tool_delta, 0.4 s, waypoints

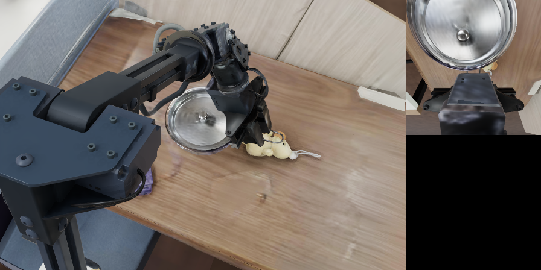R 73 525 314, 36 92 -17, 44 -1 90, 18. Camera 617, 0 86 51, 100 0 0

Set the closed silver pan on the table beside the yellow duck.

R539565503497500492482
